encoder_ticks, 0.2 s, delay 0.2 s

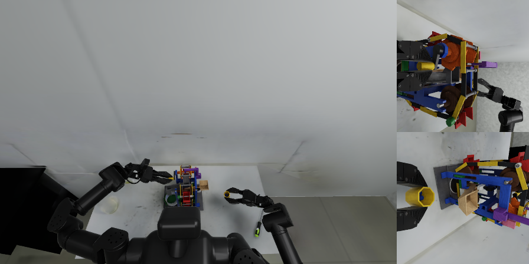R joints -129 -134 130 -138 -25 16 66, 318 -274 181, 37 69 -62, 93 -29 23, 35. L joints -59 73 -55 -120 60 27 -50, 394 87 260, 5 -87 -50, -100 -5 0, 16. Camera -91 -56 1232, 67 -3 -74, -2 -100 2
583,520,3531,475,1766,2226,2800,35,1373,2877,1422,687,2732,2353,1481,16

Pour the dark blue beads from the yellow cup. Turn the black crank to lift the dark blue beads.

563,620,3437,405,1729,2285,2833,0,1351,2875,1435,682,2748,2379,1473,10
